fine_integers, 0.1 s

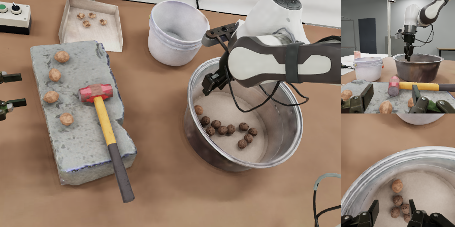R 485 -364 150, 7 4 -100, 46 -89 -1, 53. L 420 142 196, 24 -97 -1, -97 -24 0, 66. Camera -18 11 847, 49 -28 -83, -12 -96 25
48520,-36401,15034,-30263,-7351,-1209,5297,42004,14194,19564,13912,-10874,13772,6588

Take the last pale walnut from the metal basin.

47156,-38053,12816,-28503,-10024,-2907,5245,42004,14194,19565,13891,-10869,13791,6565
